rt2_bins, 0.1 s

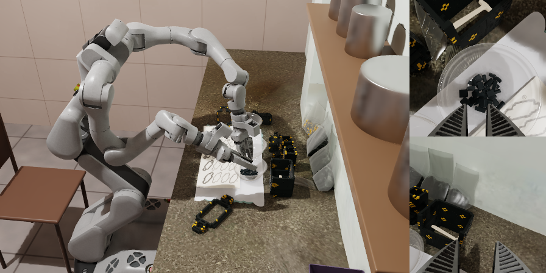R 575 -198 211, 84 13 -53, 28 -93 22, 49. L 564 19 71, 22 -9 -97, -64 -77 -7, 27. Camera 532 -1551 1262, -9 82 -56, 99 10 0

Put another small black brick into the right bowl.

0 128 128 128 128 128 128 149 125 138 130 127 131 140 192
